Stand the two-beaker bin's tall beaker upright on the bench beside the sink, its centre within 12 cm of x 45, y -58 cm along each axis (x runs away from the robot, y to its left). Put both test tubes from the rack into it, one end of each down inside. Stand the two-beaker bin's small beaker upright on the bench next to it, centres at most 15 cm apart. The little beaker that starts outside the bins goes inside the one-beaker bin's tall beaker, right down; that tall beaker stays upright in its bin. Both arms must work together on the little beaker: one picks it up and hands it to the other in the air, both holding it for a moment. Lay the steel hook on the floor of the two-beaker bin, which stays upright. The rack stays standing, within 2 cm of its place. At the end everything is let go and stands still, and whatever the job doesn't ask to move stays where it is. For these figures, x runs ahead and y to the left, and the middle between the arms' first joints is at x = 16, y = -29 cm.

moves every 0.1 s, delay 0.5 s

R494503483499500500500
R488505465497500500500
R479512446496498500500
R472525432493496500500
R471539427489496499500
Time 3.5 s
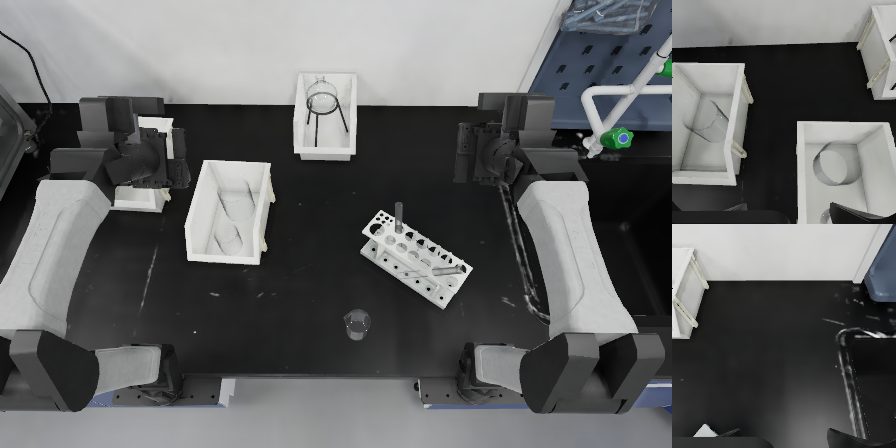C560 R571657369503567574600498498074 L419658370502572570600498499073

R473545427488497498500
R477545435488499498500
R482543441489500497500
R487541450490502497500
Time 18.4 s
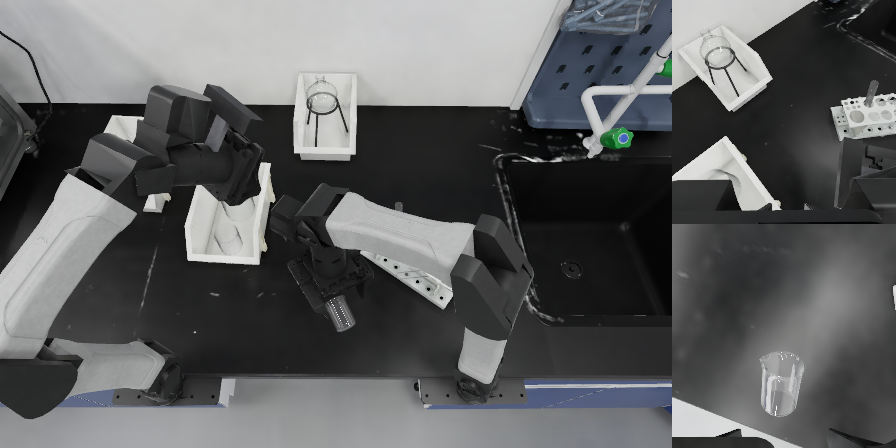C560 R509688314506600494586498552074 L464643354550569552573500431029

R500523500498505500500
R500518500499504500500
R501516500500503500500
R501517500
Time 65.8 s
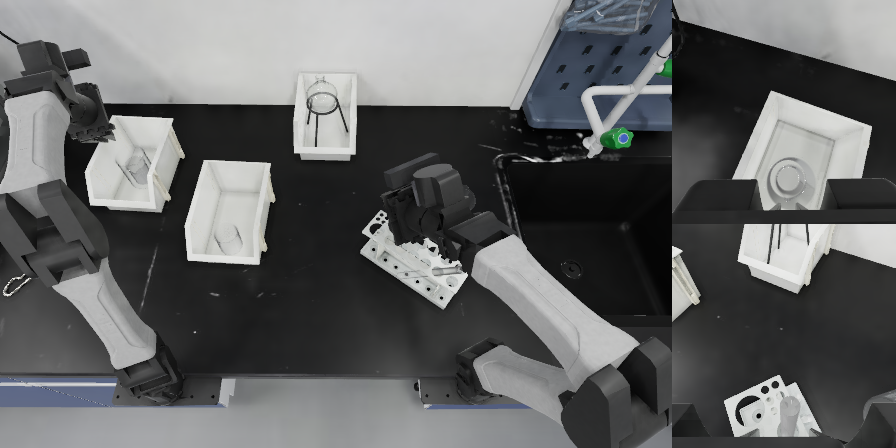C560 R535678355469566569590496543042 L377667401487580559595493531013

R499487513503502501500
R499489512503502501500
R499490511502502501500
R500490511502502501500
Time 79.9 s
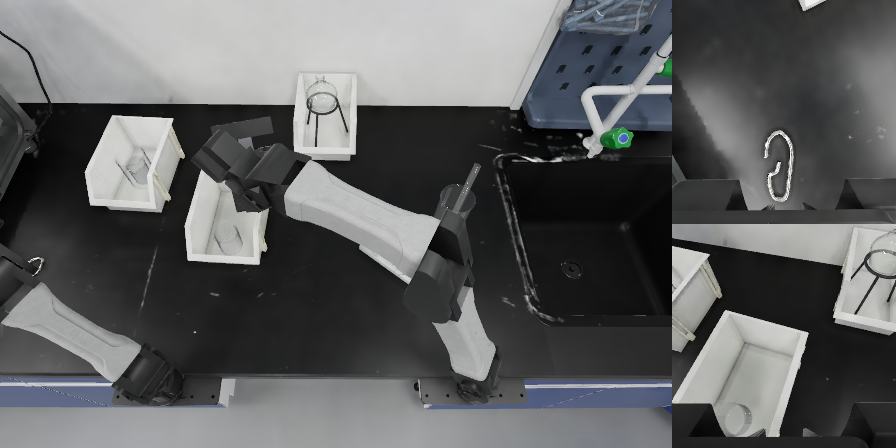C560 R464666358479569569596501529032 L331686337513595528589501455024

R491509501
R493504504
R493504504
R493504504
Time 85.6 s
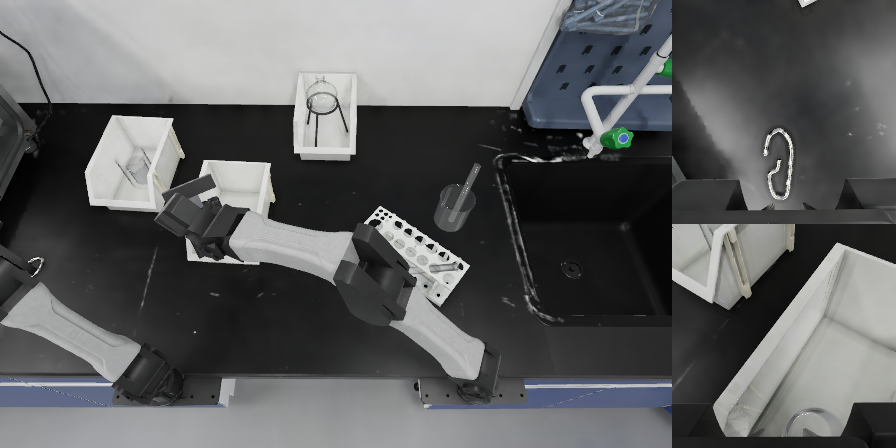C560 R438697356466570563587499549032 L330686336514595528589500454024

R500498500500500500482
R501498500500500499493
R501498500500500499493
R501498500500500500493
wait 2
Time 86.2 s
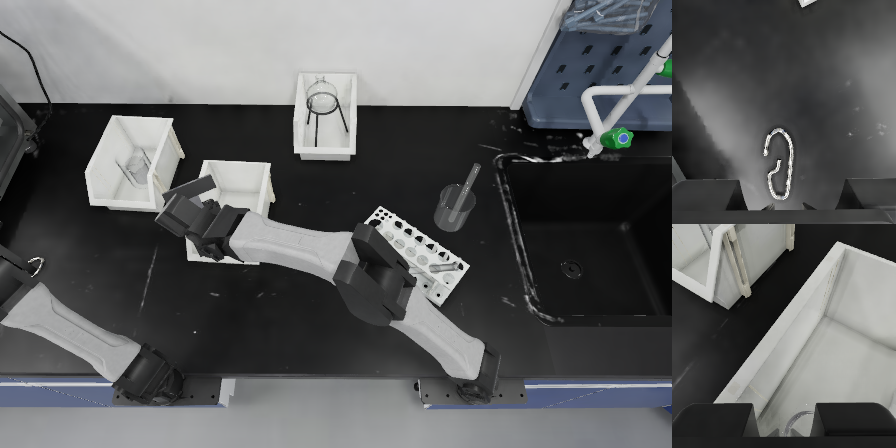C560 R438697356466570563587499549008 L330686336514595528589500454024

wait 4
R507472499505500495493
R514446499511501491493
R513426498513501495493
R508416498515501501494
R505423492511500506494
R504423490509499510494
R505418492509500513494
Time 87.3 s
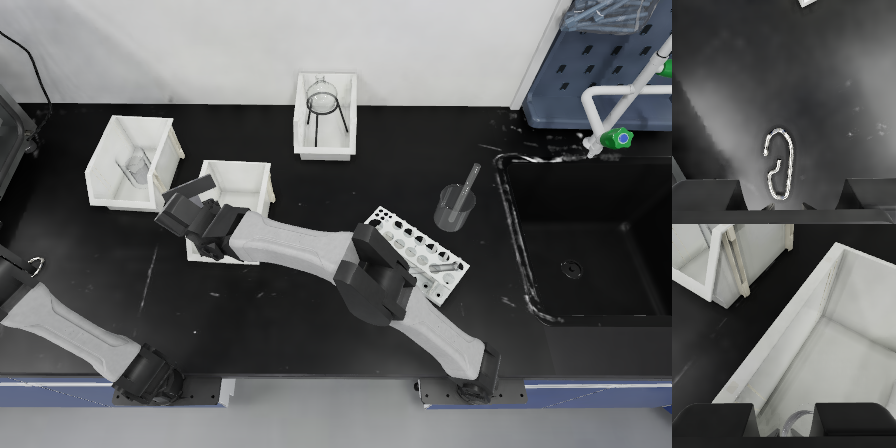C560 R440695356467570564587497548007 L330686336514595528589500454024

R508414496510501514494
R515424501508503512494
R522435505506504510494
R533446524504508510494
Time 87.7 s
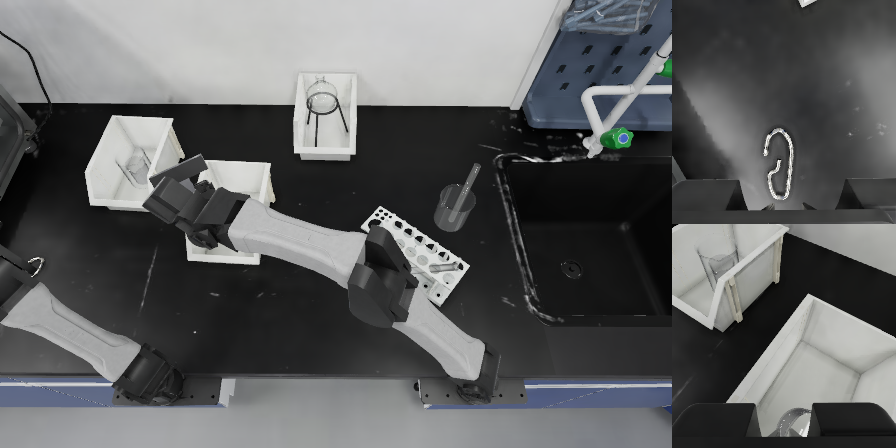C560 R442680358470565570588490547007 L330686336514595528589500454024

R542453544504513511494
R555467558502517510494
R560480561502518509494
R559494551501516507494
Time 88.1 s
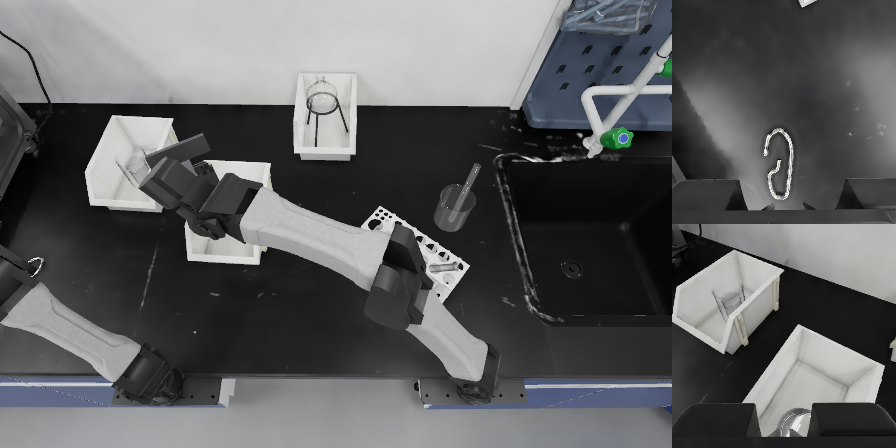C560 R444664357465558573589496546007 L330686336514595528589500454024

R555501542501514507494
R551506535501512506494
R551509533501512506494
R553510532501512505494
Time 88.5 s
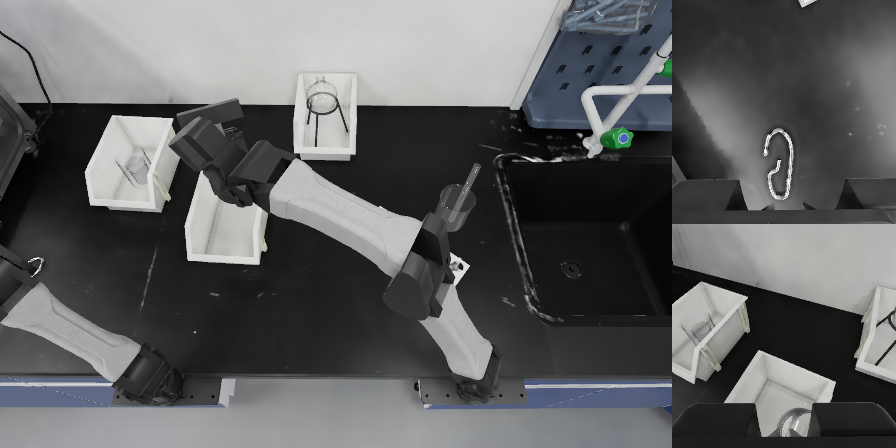C560 R458656370472555579594499534007 L330686336514595528589500454024

R555512531501511505494
R557511529502511504494
R559510527502511504494
R561510525503511503494
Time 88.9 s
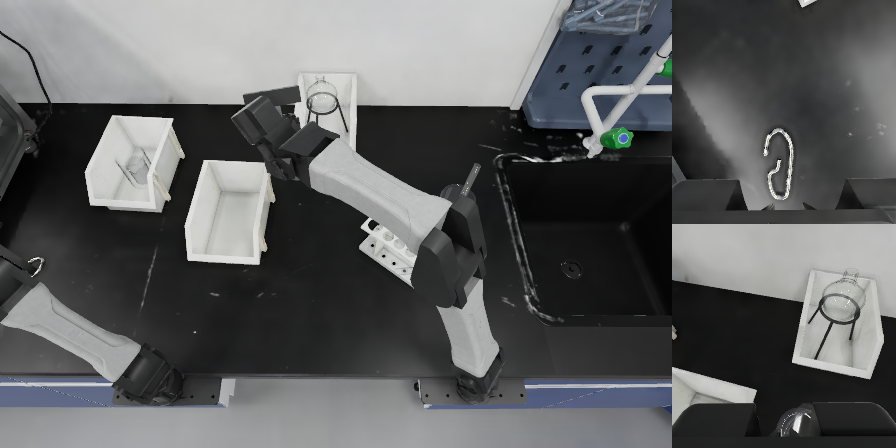C560 R481664384490560579598495517007 L330686336514595528589500454024

R562510524503510502494
R564510521503510501494
R564510519503509500494
R557506515503508501494
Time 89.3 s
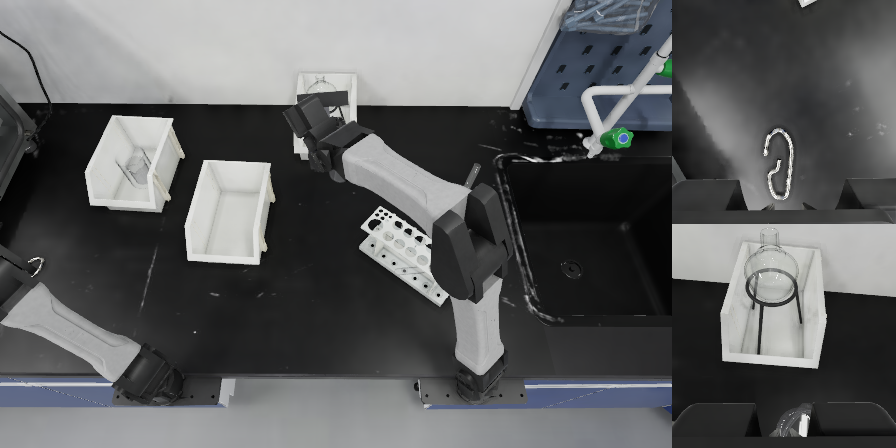C560 R504676392505565576600491501007 L330686336514595528589500454024

R549503512503507501494
R531495509504505501494
R517491506504503502494
R503488505505500502494
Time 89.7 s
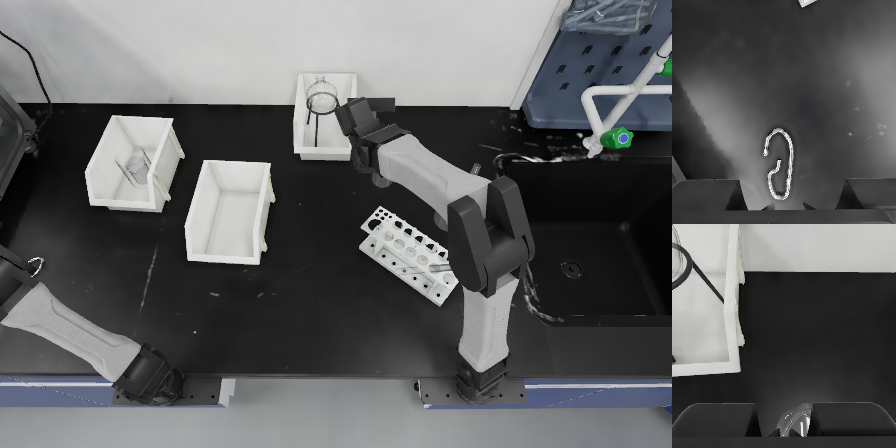C560 R529687396520569570598487486007 L330686336514595528589500454024

R497487504505499502494
R495487504505499502494
R495487504505499502494
R495487504505499502494
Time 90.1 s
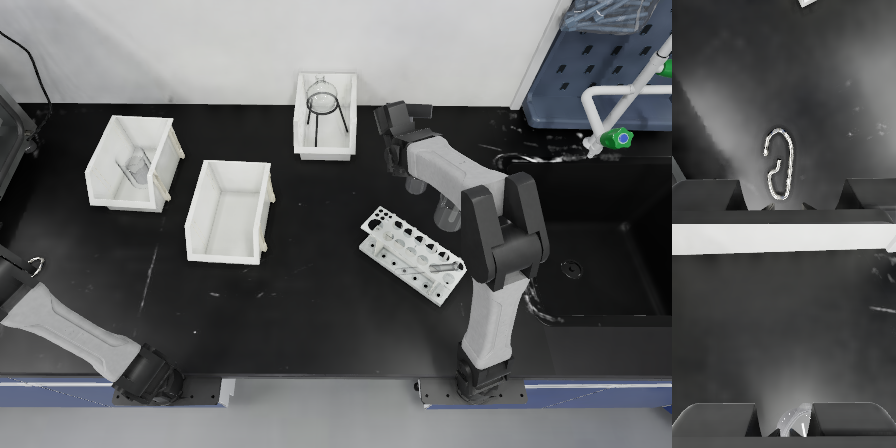C560 R547693397529572563595483476007 L330686336514595528589500454024

R495487504505499502494
R496487504505499502494
R496488504504499502494
R496492503503499502494
R497498501
R498502500
R500503499
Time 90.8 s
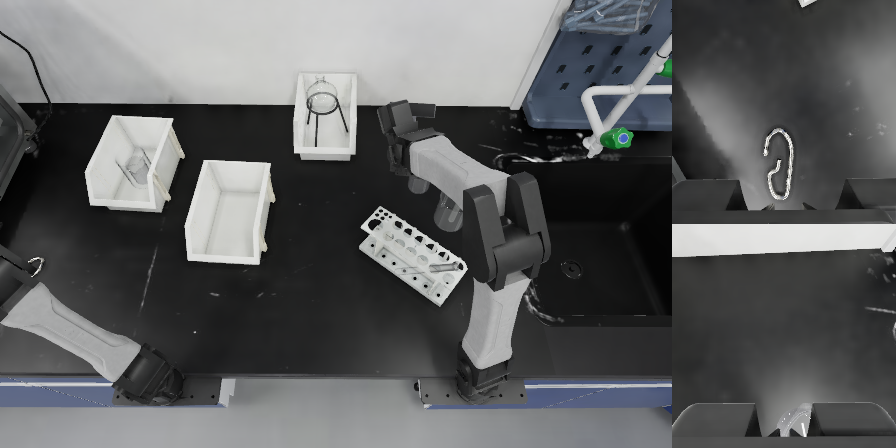C560 R548693397530571564595483475007 L330686336514595528589500454024

R500503499
R500502499
hold
hold
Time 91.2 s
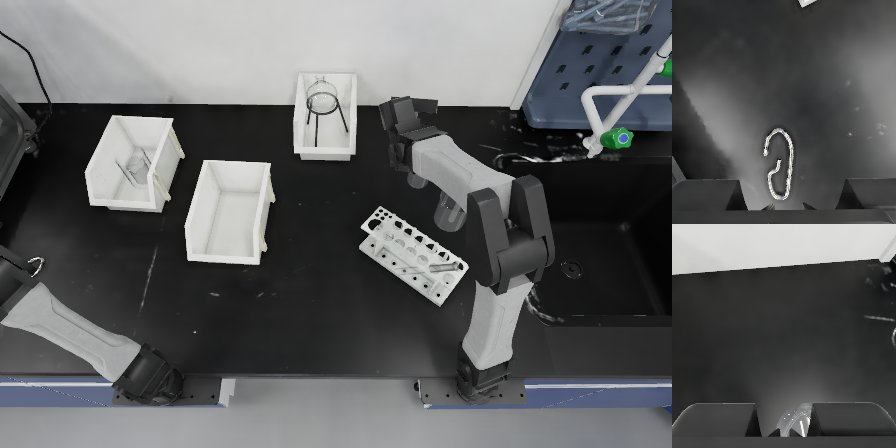C560 R547690398528569567596486474007 L330686336514595528589500454024

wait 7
R501509498493500501494
R501516496487500503494
R500522498487500502494
R502527503489501501494
R504526500492501500494
R504520500495502499494
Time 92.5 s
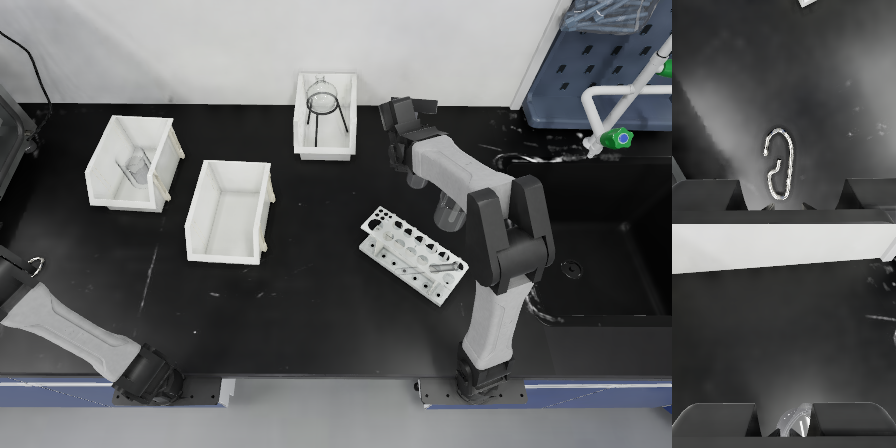C560 R547690398527569567596486475007 L330686336514595528589500454024

R503511501497502500494
R503510501
R503510501
R503510501
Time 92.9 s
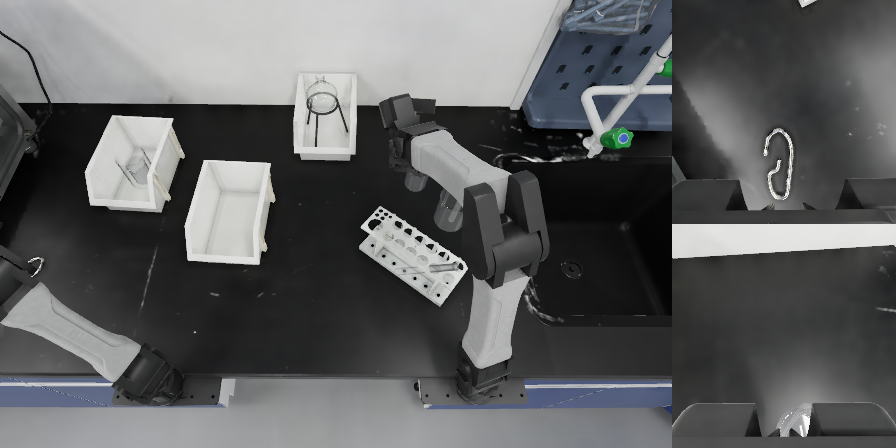C560 R546693398525575562596486478007 L330686336514595528589500454024

R503510501498502500531
R503507501499502500531
R502502502500501500527
R500499502500501500505
hold
